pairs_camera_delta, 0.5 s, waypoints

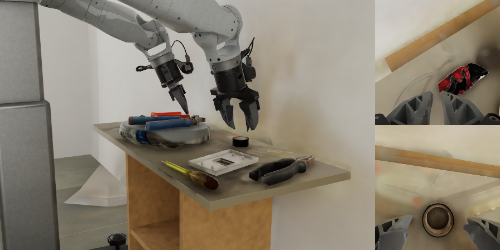R 129 4 989, 28 88 38, 60 15 -79, 61. L -6 -44 1246, 42 89 15, -7 20 -98, 8. Camera 247, 0 -98 -20

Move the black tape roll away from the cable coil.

R: position x=+0 y=+32 z=+7 rotation rx=+0.0 ry=-0.2 rz=+0.1 grip=-1 | L: position x=+4 y=-7 z=-6 rotation rx=+5.1 ry=+19.0 rz=+4.4 grip=+18
